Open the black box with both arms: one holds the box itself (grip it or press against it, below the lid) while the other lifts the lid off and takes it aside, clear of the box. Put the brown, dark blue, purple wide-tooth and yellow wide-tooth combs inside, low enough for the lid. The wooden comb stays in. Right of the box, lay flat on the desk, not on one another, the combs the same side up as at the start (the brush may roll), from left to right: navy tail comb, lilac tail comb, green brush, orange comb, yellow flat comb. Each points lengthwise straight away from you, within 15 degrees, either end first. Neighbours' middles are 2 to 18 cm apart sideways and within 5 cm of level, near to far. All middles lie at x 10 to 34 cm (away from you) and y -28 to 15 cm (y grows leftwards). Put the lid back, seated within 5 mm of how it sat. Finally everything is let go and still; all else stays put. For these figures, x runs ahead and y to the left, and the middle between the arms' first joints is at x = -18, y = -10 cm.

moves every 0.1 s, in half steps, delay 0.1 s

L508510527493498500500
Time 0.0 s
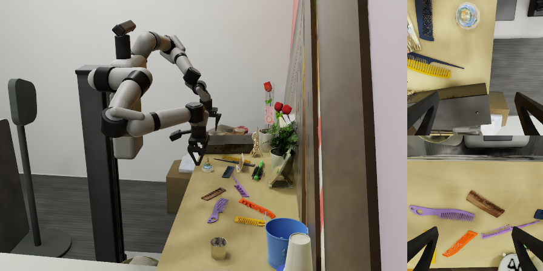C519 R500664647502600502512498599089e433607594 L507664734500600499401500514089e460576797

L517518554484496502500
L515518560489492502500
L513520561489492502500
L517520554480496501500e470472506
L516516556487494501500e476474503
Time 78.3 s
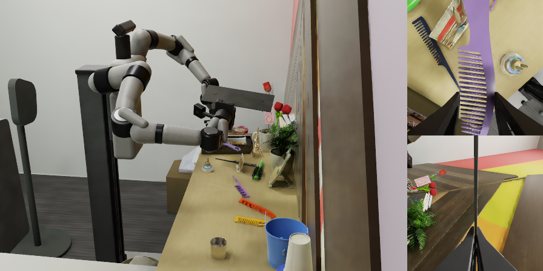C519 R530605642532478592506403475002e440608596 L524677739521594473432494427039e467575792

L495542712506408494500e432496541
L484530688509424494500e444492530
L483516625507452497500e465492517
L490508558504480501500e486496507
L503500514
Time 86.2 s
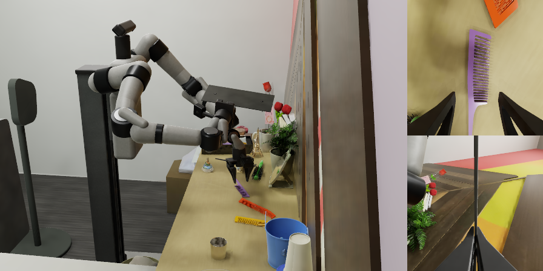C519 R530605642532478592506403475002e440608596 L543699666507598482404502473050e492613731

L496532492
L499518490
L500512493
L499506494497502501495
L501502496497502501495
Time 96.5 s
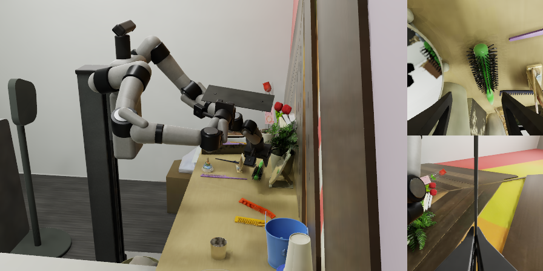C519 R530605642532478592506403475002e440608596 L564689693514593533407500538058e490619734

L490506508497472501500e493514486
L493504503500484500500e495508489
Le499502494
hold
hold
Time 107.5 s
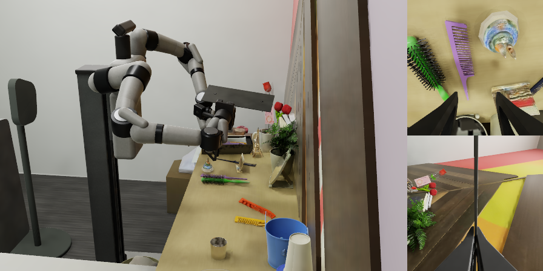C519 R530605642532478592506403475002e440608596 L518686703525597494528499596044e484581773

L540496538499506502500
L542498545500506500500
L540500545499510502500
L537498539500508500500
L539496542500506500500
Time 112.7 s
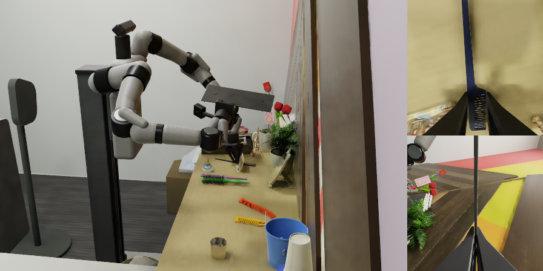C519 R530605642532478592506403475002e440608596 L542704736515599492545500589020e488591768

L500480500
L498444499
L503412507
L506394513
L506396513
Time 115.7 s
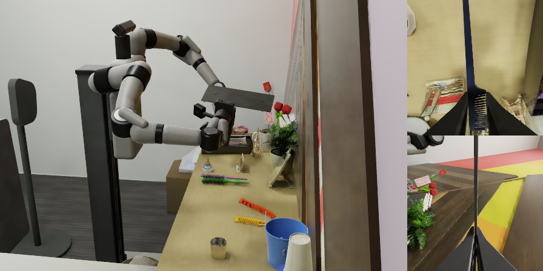C519 R530605642532478592506403475002e440608596 L531683737517599497518500598020e478575781

hold
hold
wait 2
L500530500
L500560500
L496562499
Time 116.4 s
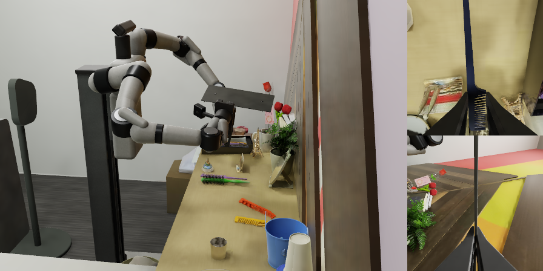C519 R530605642532478592506403475002e440608596 L532688738518598497517500599020e478578780

L492564495
L501568496
L500560500
L494540494
L503520492
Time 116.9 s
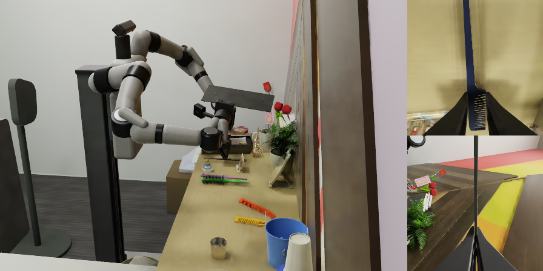C519 R530605642532478592506403475002e440608596 L530702738516599497517500598020e481587778

L509508497501502498514
L507502497501502498512
L502500497500502500508
hold
hold
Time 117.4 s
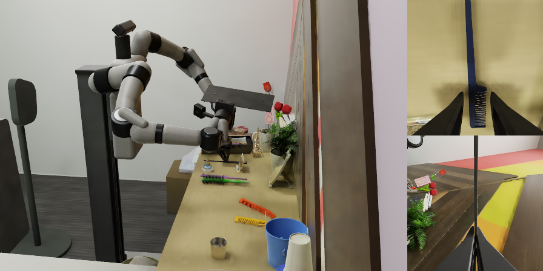C519 R530605642532478592506403475002e440608596 L531703737517599497518500598031e482588777

hold
L501490498
L500482500
L499448502500500500510
L502416501500500500510
L504400508501498498515
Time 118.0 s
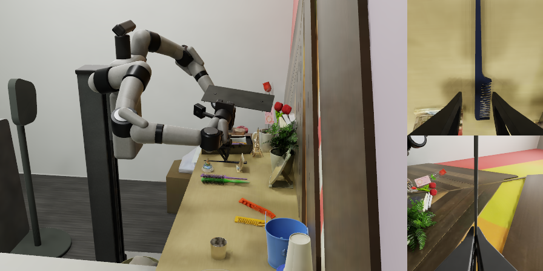C519 R530605642532478592506403475002e440608596 L531695735517598495519502598039e480583779

L504404512503498499511
L498406511503500499516
L499406509503500499511
L499442509503498499506
L502478508
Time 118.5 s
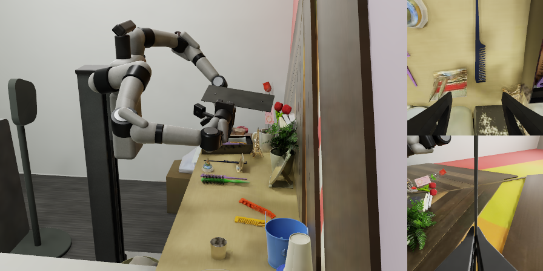C519 R530605642532478592506403475002e440608596 L533673736518598496519501598058e476570782

L495500504
L493502503
L492502502
L493502503
L493502503
L498502503
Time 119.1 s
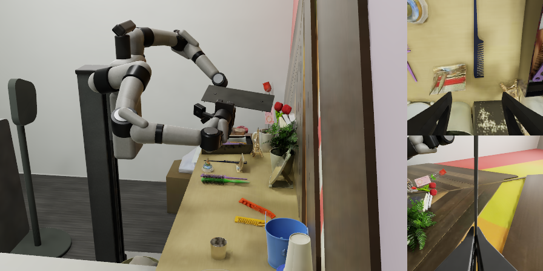C519 R530605642532478592506403475002e440608596 L532673736518598496518500598058e475569782

hold
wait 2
L502500501499498502500e500502500
L503504507498490503500e501508503
L507510514496478507500e501516510
L517512525493466510500e500526514
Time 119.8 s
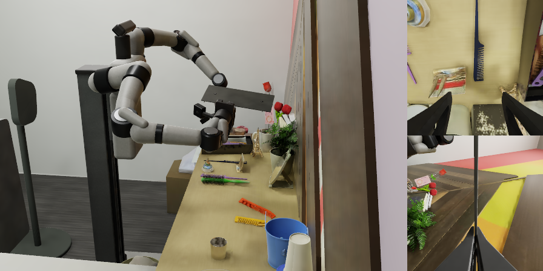C519 R530605642532478592506403475002e440608596 L531674737515599496512502599058e475571783

L519516536490456515500e498532518
L514522545487450520500e496538521
L509528556486444524500e494544524
L503532564484440528500e490546527
L498534573483436530500e486548529
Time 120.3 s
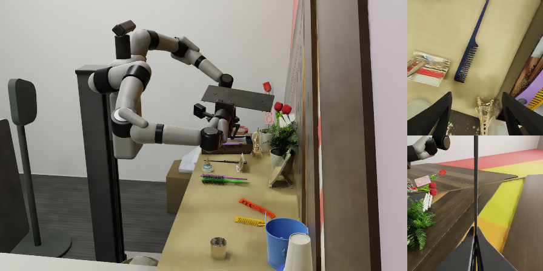C519 R530605642532478592506403475002e440608596 L536678747501599487466512593058e474580788

L492534581482434534500e481548528
L489532589480434535500e479548529
L485528593478434533500e477546528
L480526597476438532500e472542527
L478520598479440529500e472540525
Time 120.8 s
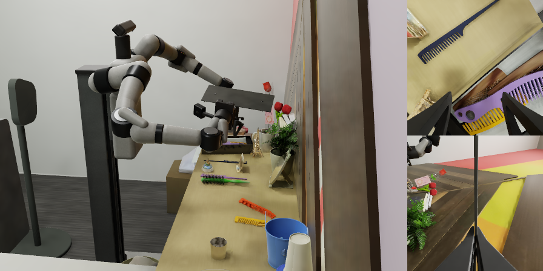C519 R530605642532478592506403475002e440608596 L535683766487592464418510557058e469590794

L477514597479444525500e470534523
L475508596479450522500e471530522
L477504597481454518500e473528518
L477500586482460512500e476522515
L479498572485468509500e478518512
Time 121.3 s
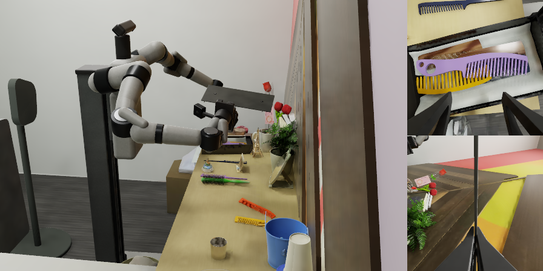C519 R530605642532478592506403475002e440608596 L531683788492581442401502516058e463598799

L481494562488474507500e482514510
L488494547492482504500e486508507
L492498531496488502500e492506504
L498498513e496502502
L499500504
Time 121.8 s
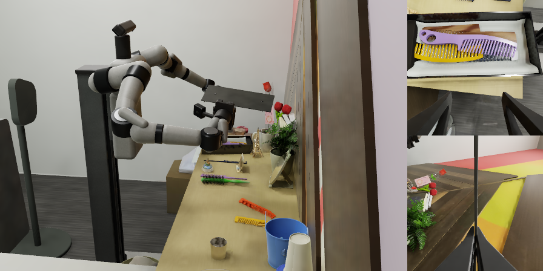C519 R530605642532478592506403475002e440608596 L528682798498577436400499503058e460600801

L503498502
L503498502
L504498501
L504498501
hold
R501510506e499504502
R503538524495498504498e504520508
R504578553492494509498e507544519
R502618585488490514498e512566532
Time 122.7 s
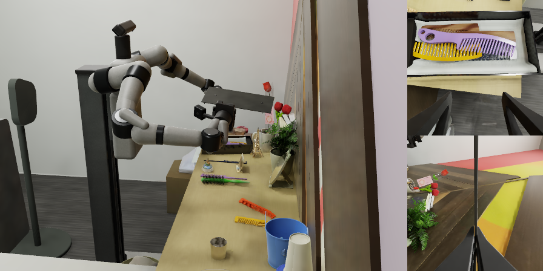C519 R530611647530482594507402479002e442613599 L528682798498577436400499502058e459600801

R495648617486488517498e514584545
R490656642482486517498e514594559
R481654667480482513498e515598575
R470642691480478508498e517598590
R463624705478478505498e516594604
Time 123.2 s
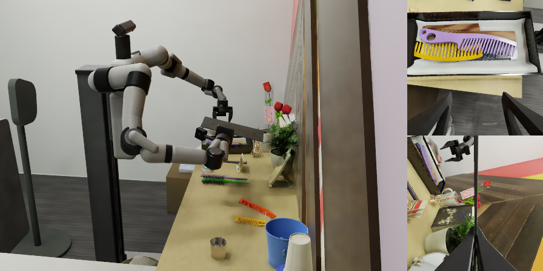C519 R526651683518504598522402500002e445633614 L528682798498577436400499502058e459600801

R461598712477480499498e514584614
R464570711478482493498e512572623
R469536707482484488498e515558627
R482508691481488485498e513542626
R494484669483494482498e513528619
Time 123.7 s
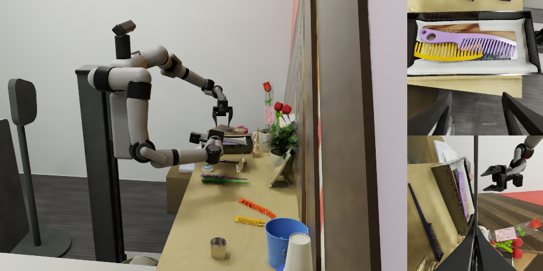C519 R516671734503527596515405526002e448650642 L528682798498577436400499502058e459600801

R505468645484498480498e511516608
R510456619488502482498e509506592
R514454591491504485498e507500577
R513460564494504487498e506498557
R512474537496504492498e504498534
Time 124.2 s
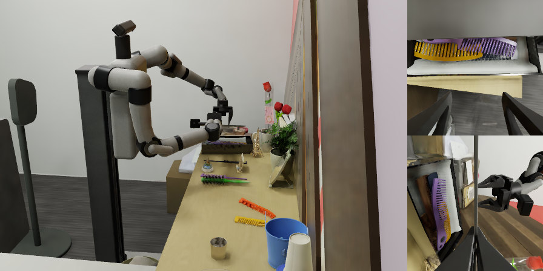C519 R518664761508538592501407538002e451653662 L528682798498577436400499502058e459600801

R506484516e502498516
R503494502
hold
hold
hold
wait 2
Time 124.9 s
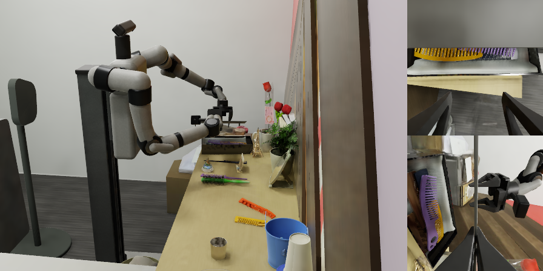C519 R519662762509538592501408538002e451652666 L528682798498577436400499502058e459600801

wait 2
R518518509
R528532516
R527536520
R519514510
R513506509
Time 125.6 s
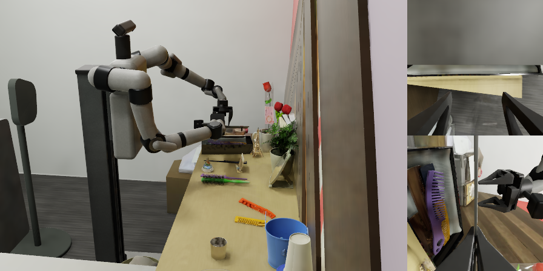C519 R523670765509539591502408539002e455650668 L528682798498577436400499502058e459600801

R513514506
R512522503
R509518501
R509508504
R509504504
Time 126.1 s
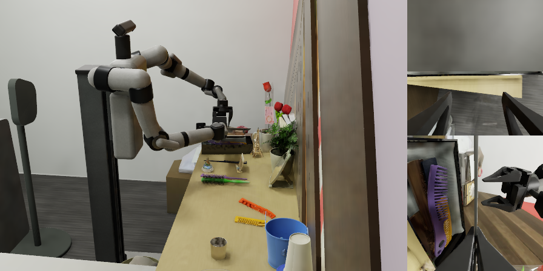C519 R525673766509539592501408539002e457649669 L528682798498577436400499502058e459600801

R508506503
R507506500
R506508502
R508506503
R506502502
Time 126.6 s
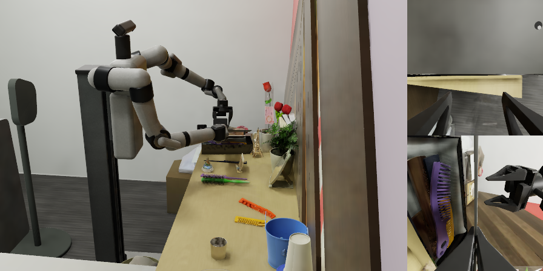C519 R526676767509539592501408539002e459647669 L528682798498577436400499502058e459600801

R504498501
R503496499
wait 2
R503504499 L501522496500500500511
R503506499 L499540490500500500511
R503508499 L495550485500502500507
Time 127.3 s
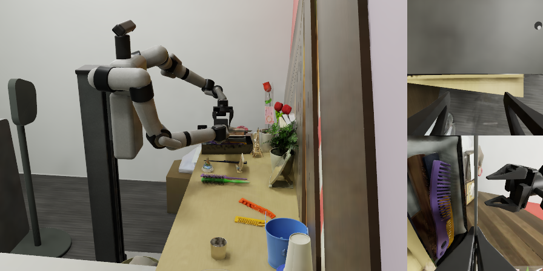C519 R527676767509538592501408538002e460647670 L529684799500577436400500501067e460602801

R502506501 L491546485
R502504501 L497530491
R502506501 L499518490
R503510499 L500514486
R503510499 L495514485
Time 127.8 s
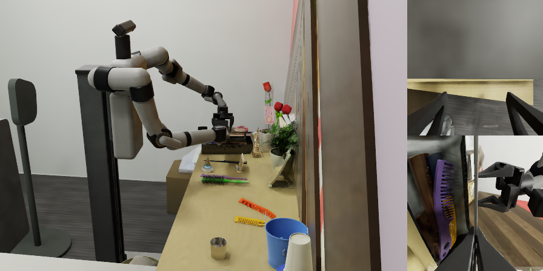C519 R527678767509538592501408538002e461646670 L529690796500577436400500501068e461607799

R503506499 L494510487
R503504502 L492508490
R503506502 L494506491
R503508499 L495506489
R504510498 L495504497
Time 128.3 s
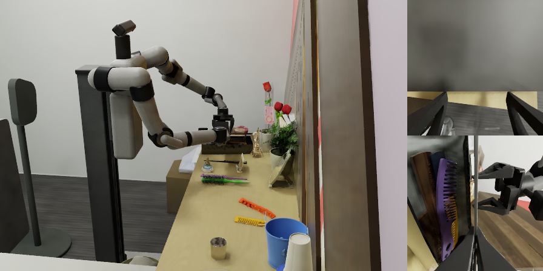C519 R527679767509537592501407537002e462645670 L529691793499577436400501502068e461607799

R506512499 L495504497
R506512499 L495504497
R504512498 L496504495
R501506498 L496504495
L496504495
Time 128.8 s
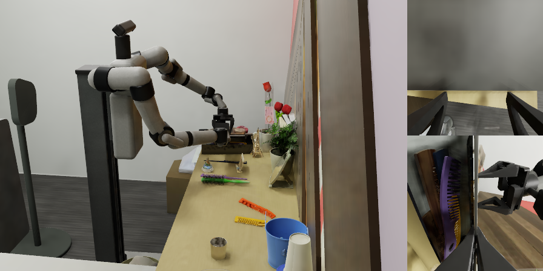C519 R528681767509538592501408538002e463645671 L529691793500577436400501501068e461606799

L495502497
L497502498
hold
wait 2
R501490503501502498518
R500482507501502498518
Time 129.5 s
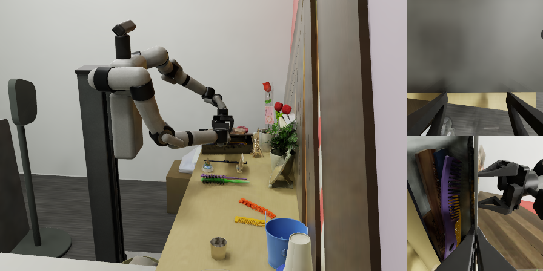C519 R528681767509538592501408538005e463645671 L528692793499577436400500502068e461606799

R498500499488500500515
R494524487474500502500
R492536483470498502500
R489538483472498503500
R485534478482498502500
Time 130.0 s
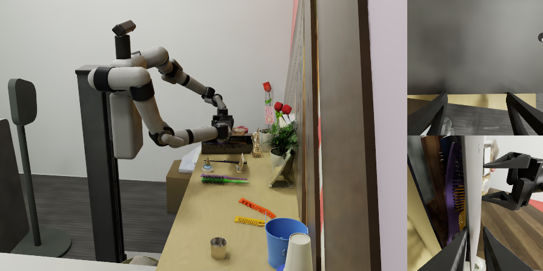C519 R531683765512554584501416554019e462645670 L528692793499577436400500502068e461606799

R485522476493496503500
R489516473
R489518473
R492500461500500500510
R490484453500498500510
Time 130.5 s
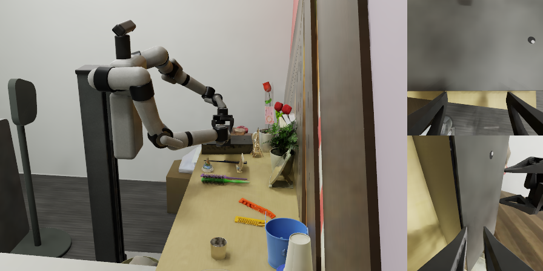C519 R529685759511556582501417556023e461646667 L528692793499577436400500502068e461606799

R492492461499498502507
R489482466498498503517 L499476531
R488456463499498502516 L501452560
R493464471500500500509 L504460548
R492498487 L506482516
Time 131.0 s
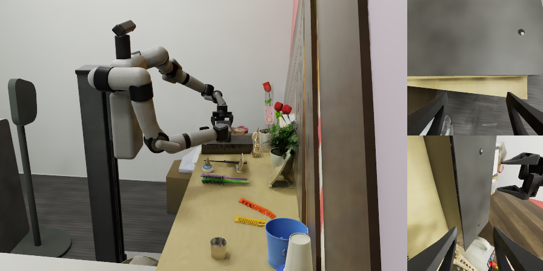C519 R530675750512555583500417555044e458649662 L528686802499578437400499501068e461606799

R488514497 L503496492
R488514497 L500498493
R489512498 L499498494
R489510498 L499498494
R491508499 L501498496
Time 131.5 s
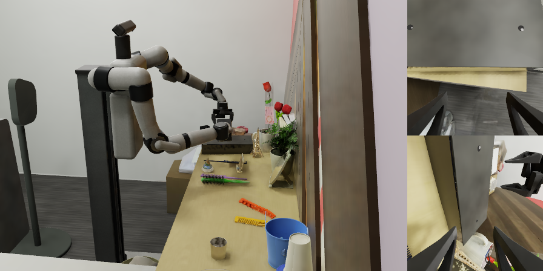C519 R530676750512555582500417556044e457649661 L528686801499577437400500501068e461605799

R494506498
hold
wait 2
R503510473498500503500e499500487
R513528401494504506500e492504454
R528544308486510507500e482504411
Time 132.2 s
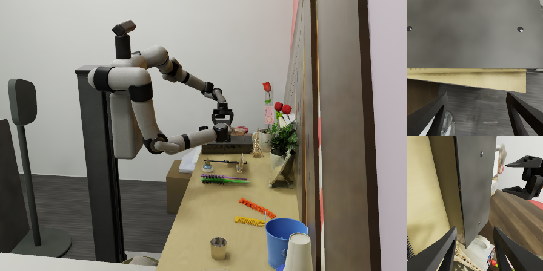C519 R528678744509556582503417556044e456649656 L528686801499577436400500502068e461605799

R530540240479514503500e474496383
R523508232476512494500e472484379
R512482271476508489500e475478395
R505478355482502491500e485480432
R501486443492500495500e495488471
